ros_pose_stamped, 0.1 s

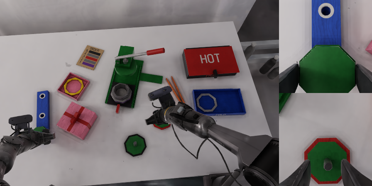R 271 -106 69, 36 11 -93, 29 -96 0, 37. L 228 364 48, 41 3 -91, 9 -100 1, 69. Camera -3 0 860, 42 -3 -91, -7 -100 0
right_pose: {position: {x: 0.2714, y: -0.1058, z: 0.0685}, orientation: {x: -0.971, y: -0.143, z: -0.191, w: 0.028}}
right_gripper: {position: 0.0368}
left_pose: {position: {x: 0.2280, y: 0.3637, z: 0.0480}, orientation: {x: -0.976, y: -0.044, z: -0.212, w: 0.007}}
left_gripper: {position: 0.0685}

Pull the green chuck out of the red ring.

right_pose: {position: {x: 0.2714, y: -0.1076, z: 0.0387}, orientation: {x: -0.971, y: -0.143, z: -0.188, w: 0.027}}
right_gripper: {position: 0.0364}
left_pose: {position: {x: 0.2281, y: 0.3637, z: 0.0480}, orientation: {x: -0.976, y: -0.044, z: -0.211, w: 0.006}}
left_gripper: {position: 0.0560}
